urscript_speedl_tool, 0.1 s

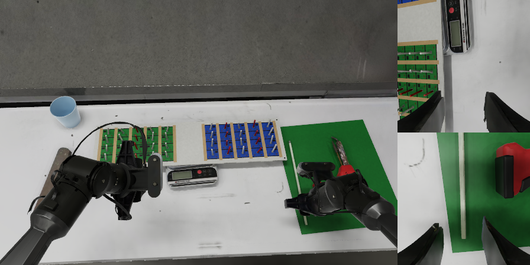R 294 818 245, 0 99 12, 100 0 4, 36. L -127 691 270, 23 91 33, -1 34 -94, 36. Camera 871, 1 87 50, 100 -1 0

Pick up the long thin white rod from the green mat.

speedl(in_tool([-0.010, 0.000, 0.021, 0.00, 0.00, 0.00]), a=5) # right
rq_move(166) # right
speedl(in_tool([0.000, 0.000, 0.000, 0.00, 0.00, 0.00]), a=5) # left
rq_move(163) # left
